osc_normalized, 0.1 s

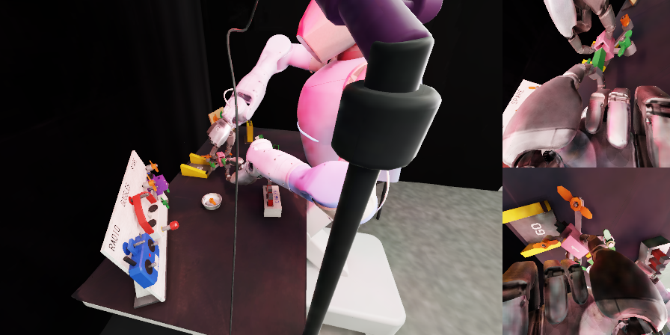R 494 3 100, 14 -19 -97, -86 -51 -2, 27, tips -51 -71 199, -48 -107 199, -28 -75 101, -8 -76 93, 11 -84 84. L 442 91 107, 65 -75 -10, -4 10 -99, 15, tips -44 84 192, -44 106 191, -28 79 96, -7 80 91, 13 87 82. Camera 236 816 597, 12 -82 -55, -99 -15 0

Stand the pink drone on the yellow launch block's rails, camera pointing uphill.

[0.000, 0.000, 0.000, 0.000, 0.000, 0.000, 0.60, 0.000, 0.000, 0.000, 0.000, 0.000, 0.000, 0.000, 0.000, 0.000, 0.000, 0.000, 0.000, 0.000, 0.000, 0.000, 0.005, -0.006, -0.006, 0.000, 0.000, 0.000, 0.88, 0.000, 0.000, 0.000, 0.000, 0.000, 0.000, 0.000, 0.000, 0.000, 0.000, 0.000, 0.000, 0.000, 0.000, 0.000]
